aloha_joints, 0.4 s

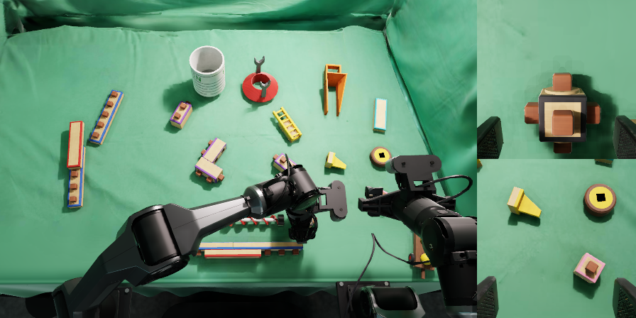R joints -1 46 -40 -1 54 -4, 203 -308 186, 55 -3 -83, 1 -100 4, 72. L joints -68 132 -108 -3 59 28, 190 -164 46, 0 -27 -96, -100 3 -1, 72. Camera 0 0 851, 38 -2 -92, -2 -100 1
[-1.181, 2.306, -1.884, -0.053, 1.034, 0.488, 0.72, -0.024, 0.800, -0.690, -0.013, 0.940, -0.077, 0.72]

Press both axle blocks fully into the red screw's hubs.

[-1.009, 2.012, -1.560, -0.001, 1.088, 0.631, 0.72, 0.252, 1.085, -0.776, -0.058, 1.011, -0.295, 0.72]
